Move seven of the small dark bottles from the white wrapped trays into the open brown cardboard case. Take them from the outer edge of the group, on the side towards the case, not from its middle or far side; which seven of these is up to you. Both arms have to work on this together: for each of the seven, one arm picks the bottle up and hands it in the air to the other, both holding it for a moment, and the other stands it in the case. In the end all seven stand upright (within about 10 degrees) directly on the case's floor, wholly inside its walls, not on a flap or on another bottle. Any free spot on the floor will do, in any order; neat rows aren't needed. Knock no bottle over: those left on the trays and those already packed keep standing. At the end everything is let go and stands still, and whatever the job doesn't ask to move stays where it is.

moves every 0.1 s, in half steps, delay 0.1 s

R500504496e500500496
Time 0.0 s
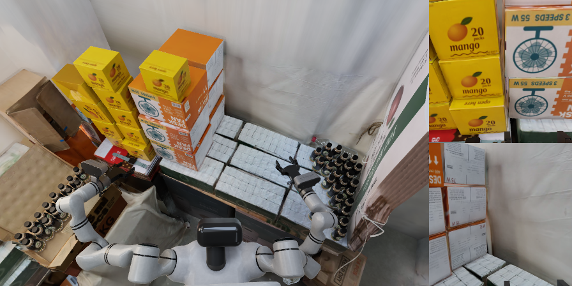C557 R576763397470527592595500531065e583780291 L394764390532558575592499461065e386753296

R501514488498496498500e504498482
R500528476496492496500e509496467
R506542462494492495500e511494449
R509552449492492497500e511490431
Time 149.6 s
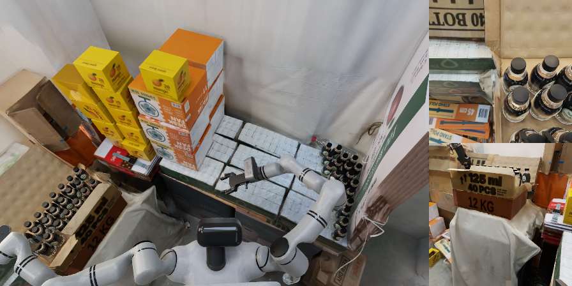C557 R503774370417556498497500600060e600709332 L309781306465591521547498588025e382715262

L502502502500500498519
L504502502500502500505
hold
hold
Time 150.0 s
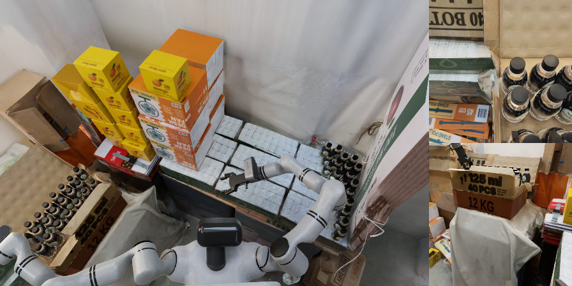C557 R503774370417556498497500600060e600709332 L309781306465591522548497588045e382716262

hold
L502482498
L502460500
L512428503
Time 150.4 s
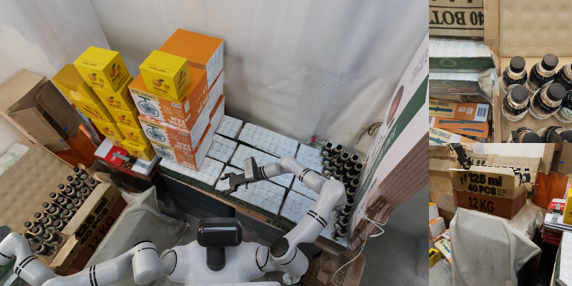C557 R503774370417556498497500600060e600709332 L309780306466591522548497588045e382714261

L528412505
L540406502
L548410499
L552414499
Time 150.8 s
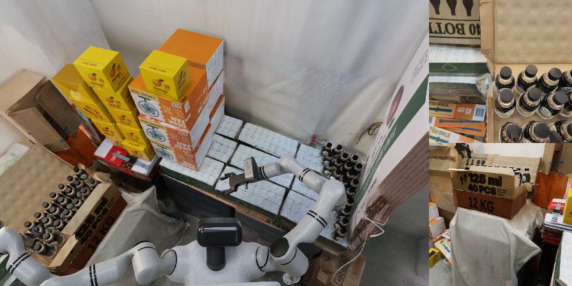C557 R503774370417556498497500600060e600709332 L315762307466591523548496588045e384705261

L552416499
L552414499
L552414499
L542434500
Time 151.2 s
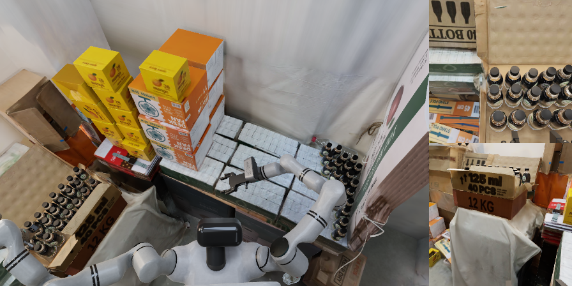C557 R503774370417556498497500600060e600709332 L326744308465591523548496588045e389696260

L530452499
L516476498
L504492498
hold
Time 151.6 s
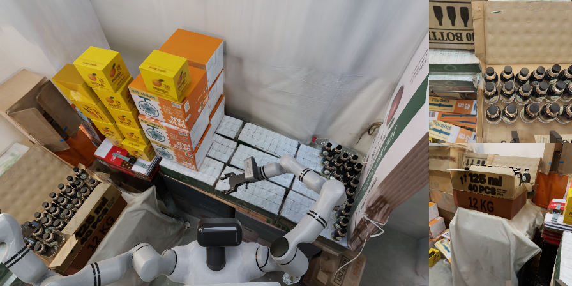C557 R503774370417556498497500600060e600709332 L331736308465591522548497588045e390692261

hold
hold
hold
hold
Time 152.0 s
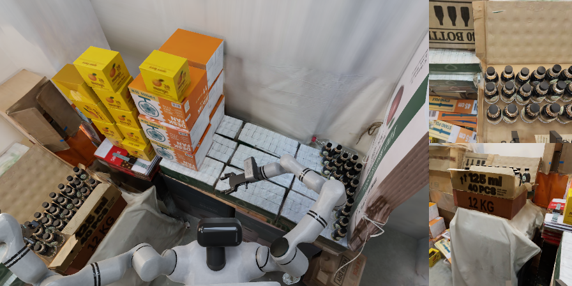C557 R503774370417556498497500600060e600709332 L331736308465591522548497588045e390691261

hold
hold
hold
hold
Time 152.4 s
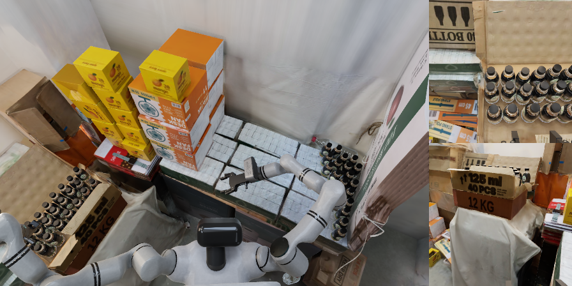C557 R503774370417556498497500600060e600709332 L331736308465591522548497588045e390691261

hold
hold
hold
hold
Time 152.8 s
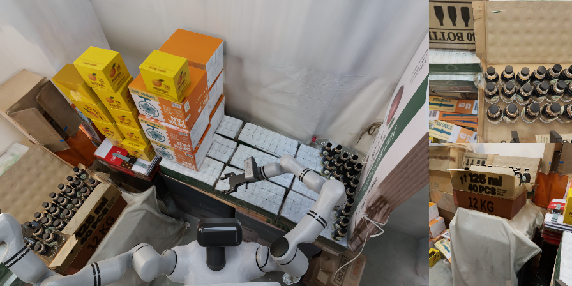C557 R503774370417556498497500600060e600709332 L331736308465591522548497588045e390691261

done
